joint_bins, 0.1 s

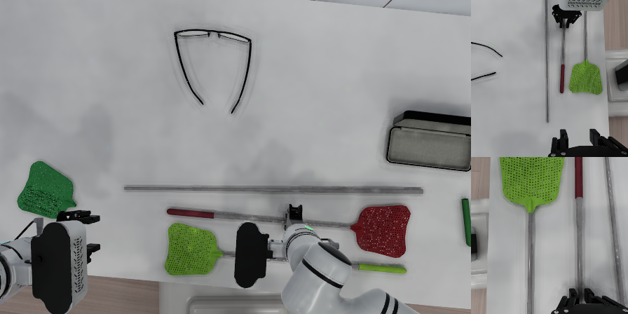R joints 48 112 -130 -73 -136 -83 151, 282 -92 12, 0 1 -100, 100 -7 0, 16. L joints -35 -69 108 98 96 90 -131, 298 237 193, 0 -21 -98, -100 0 0, 39. Camera 454 -5 860, -5 2 -100, 1 -100 -2

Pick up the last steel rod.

129 128 129 126 128 126 129 71 126 126 129 128 129 128 126 163
